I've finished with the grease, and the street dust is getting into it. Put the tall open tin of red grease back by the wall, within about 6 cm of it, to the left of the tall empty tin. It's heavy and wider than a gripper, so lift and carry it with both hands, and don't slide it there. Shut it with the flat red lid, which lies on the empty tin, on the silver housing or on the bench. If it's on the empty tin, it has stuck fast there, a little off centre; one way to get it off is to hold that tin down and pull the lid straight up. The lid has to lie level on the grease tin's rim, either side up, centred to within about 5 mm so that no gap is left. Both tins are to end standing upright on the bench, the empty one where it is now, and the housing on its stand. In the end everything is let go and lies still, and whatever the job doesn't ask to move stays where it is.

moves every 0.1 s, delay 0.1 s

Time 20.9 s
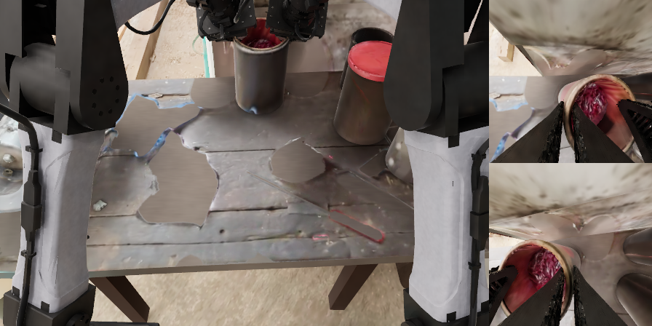C552 R519602407488582556598518494015 L497601408520581555598479495015

R497492504503498507515 L497494507503499495515
R494499494 L501502494
R493496488 L504501486496501502500
R496493485497499498500 L503497483496500502500
R501486476496500498500 L501488474496500502500
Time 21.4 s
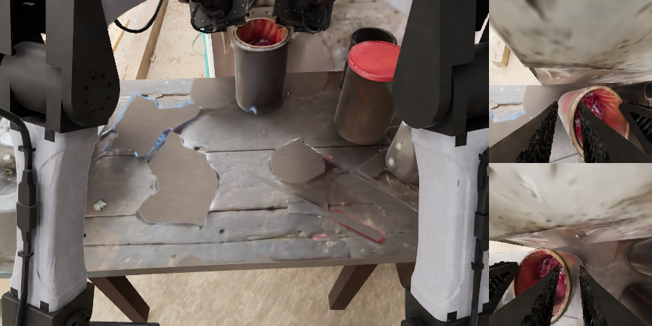C552 R520597411481577561596527497031 L495597413525576560596473495032

R506481467495500497500 L499481463495500502500
R514484457494500497500 L500484453495500503500
R520491453493500496500 L502491447494501503500
R522501454492499496500 L503501448493501504500
R527508457491499494540 L504510455495501504540
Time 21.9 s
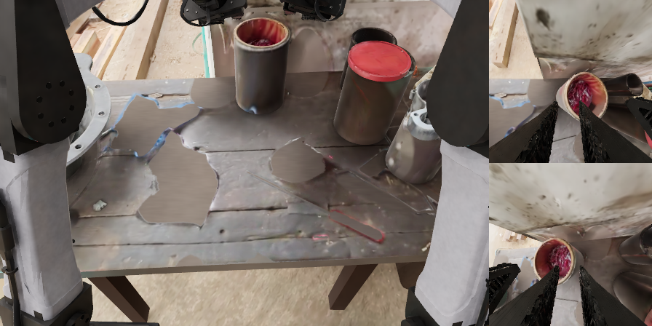C552 R523585400479574563596528499031 L495587401527574561595471492032

R530513457491499492540 L504514460498502504540
R530514454491498490540 L504515462500503505540
R521513465491498492524 L505508476502502504524
R522511465492498490513 L508505483505504503514
R525514463491497488500 L510507484508507504500
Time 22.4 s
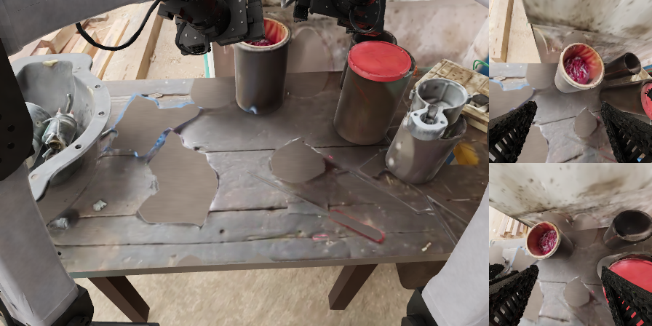C552 R532583388482576562597523499091 L496590387529576558595473488091

R530518454489497486500 L511513479509510506500
R525515464490498488500 L510509484507509506500
R527515464491498488500 L511505487509509505500
R530518463490498486500 L512505487511510505500
R535522457489498485500 L513510481511512506500
